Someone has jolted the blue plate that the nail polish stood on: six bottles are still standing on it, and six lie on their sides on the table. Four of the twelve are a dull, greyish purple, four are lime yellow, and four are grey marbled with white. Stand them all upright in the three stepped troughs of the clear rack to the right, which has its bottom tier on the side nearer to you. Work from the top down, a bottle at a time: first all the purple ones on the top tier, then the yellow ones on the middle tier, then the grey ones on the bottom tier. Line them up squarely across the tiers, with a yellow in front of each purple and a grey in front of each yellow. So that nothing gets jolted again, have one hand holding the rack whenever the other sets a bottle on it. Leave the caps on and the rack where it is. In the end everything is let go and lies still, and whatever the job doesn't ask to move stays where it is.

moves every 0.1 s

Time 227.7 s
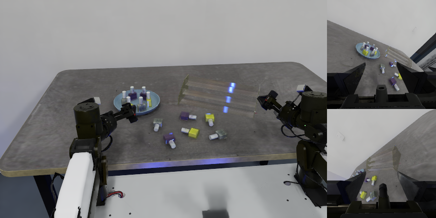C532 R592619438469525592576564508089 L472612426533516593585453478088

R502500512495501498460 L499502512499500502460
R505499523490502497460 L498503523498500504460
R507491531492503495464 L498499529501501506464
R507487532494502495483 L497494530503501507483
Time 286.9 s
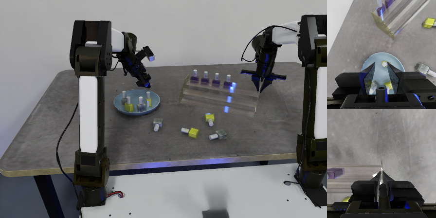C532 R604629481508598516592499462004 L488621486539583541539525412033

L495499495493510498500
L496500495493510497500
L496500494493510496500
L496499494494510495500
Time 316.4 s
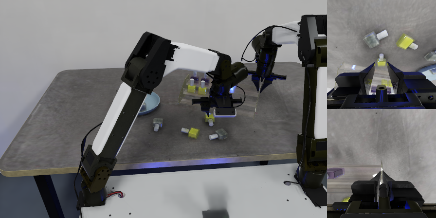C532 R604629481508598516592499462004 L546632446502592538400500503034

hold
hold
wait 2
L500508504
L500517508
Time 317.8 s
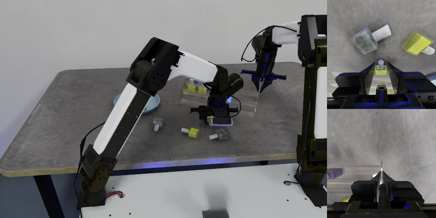C532 R604629481508598516592499462004 L546644451500592538400499503034

L500505502499500499474
L500504501499500499474
L500503500499500499486
L501502500499500499493
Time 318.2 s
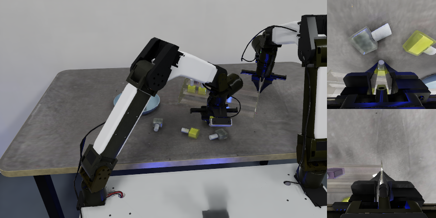C532 R604629481508598516592499462004 L546645451501592538400500503015

L501503500499500500493
L500503500499500500493
L500493501500498498490
L501484502500496497490
L501475505501492494490
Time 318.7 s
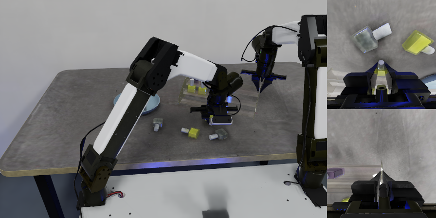C532 R604629481508598516592499462004 L546644451501593537400500502015

L502469509503488491490
L502471511504486490490
L502476511503486490490
L501485507502491494490
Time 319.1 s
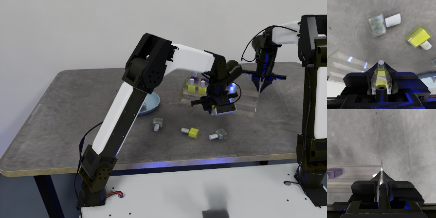C532 R604629481508598516592499462004 L547635454506591541401512488015

L500492504502495497490
L501495502
L501496502
L501496501
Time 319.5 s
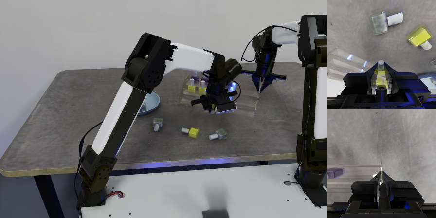C532 R604629481508598516592499462004 L547634454506591541402514484015

L501496501
L501496501
L501498501
hold
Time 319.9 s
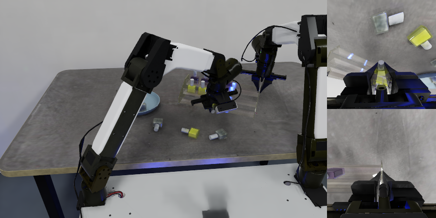C532 R604629481508598516592499462004 L547633455506591542402514484015

hold
hold
hold
L500497501500498498490
L500494502500496497490
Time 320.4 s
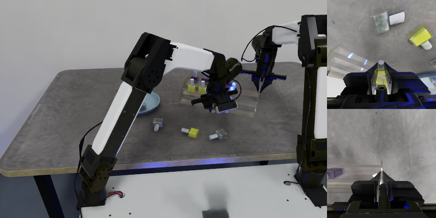C532 R604629481508598516592499462004 L547632455507590543403516482015

L501490505501493494490
L501488507501490492490
L501485510502486489490
L502483511502484487490
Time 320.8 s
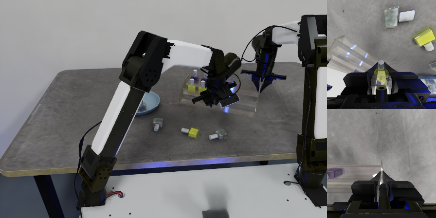C532 R604629481508598516592499462004 L548628457510588546408526470015

L503483513502483486490
L503484514502483486490
L502487514502483485490
L502488513502483485490
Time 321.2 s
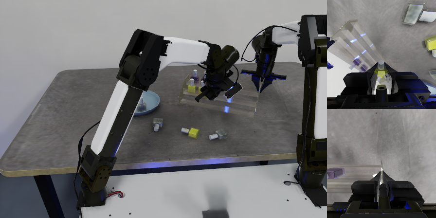C532 R604629481508598516592499462004 L549623462515585551422542453015

L503490513501483484490
L502492512501483484490
L502493512501483484490
L503492512501483484490
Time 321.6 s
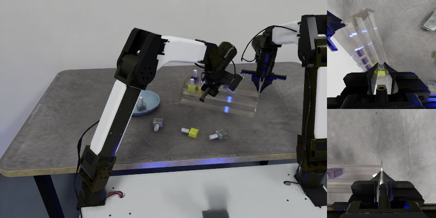C532 R604629481508598516592499462004 L550620465519581556443555439015

L503492512500484484490
L502493512500484483490
L502493511501484483490
L503492511501484482490
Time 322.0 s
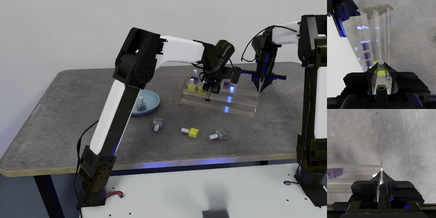C532 R604629481508598516592499462004 L551618469522576561468565431015

L503492512501485482490
L503492514500485482490
L503492513500485482490
L503493512500485481490
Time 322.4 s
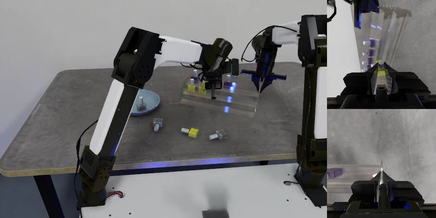C532 R604629481508598516592499462004 L553615473526571565495569427015

L503494513500485481490
L502492514500485481490
L503492514500486481490
L503494513500486481490
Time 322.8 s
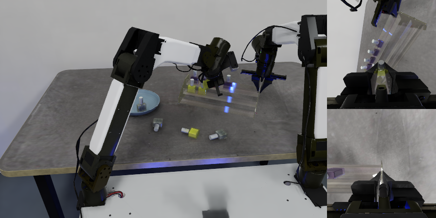C532 R604629481508598516592499462004 L554613477529565570523566429015

L503495513500487481490
L502496514500487481490
L502497514499487480490
L502496514499487480490
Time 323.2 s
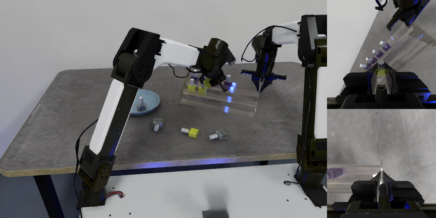C532 R604629481508598516592499462004 L555611482532559575549557434015

L502496514499488480490
L502497514499488480490
L502498514499488480490
L503498514499488479490
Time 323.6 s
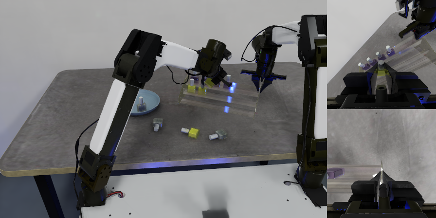C532 R604629481508598516592499462004 L556610486534552578570542442015

L502499514500489479490
L502500514500489479490
L501502513499489479490
L501503512499490479490
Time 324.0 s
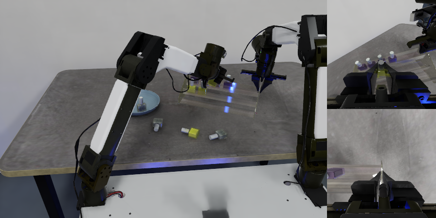C532 R604629481508598516592499462004 L557610490535546582584524451015

L500512509500492483490
L500519507500494487490
L500520505500495490490
L500515505501496492490
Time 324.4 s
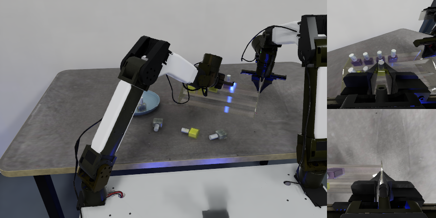C532 R604629481508598516592499462004 L557617491535542584590509457015

L499510505501496493490
L499509505501497495490
L499508504501498496490
L499508504501498496490
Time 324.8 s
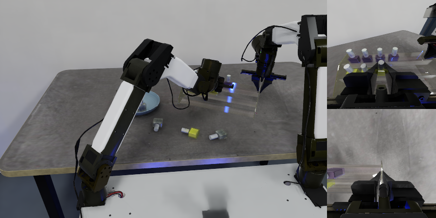C532 R604629481508598516592499462004 L558621492536539585592503460015

L499505503501498497490
L498505503
L498506503
L498507502
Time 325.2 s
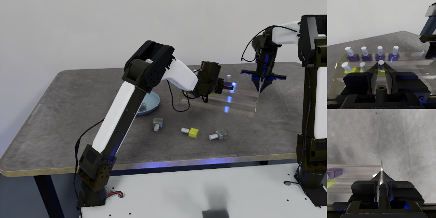C532 R604629481508598516592499462004 L558623493535538585592502461015

L498505502
L498502503
L499500503
L498501503
L498500502
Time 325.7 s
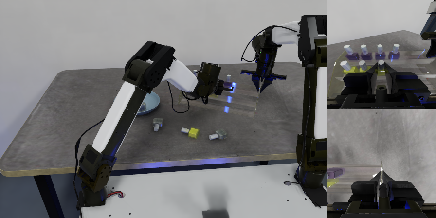C532 R604629481508598516592499462004 L557624493535538585592502461015

L498499503
L499500502
hold
hold
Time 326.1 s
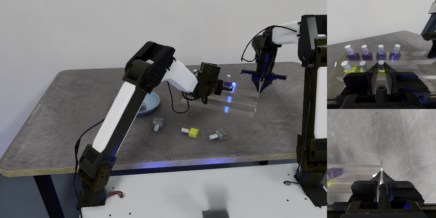C532 R604629481508598516592499462004 L557624493535538586592501462015

hold
hold
L500500500500500500519
L500500500500500500519
L500500500500500500514
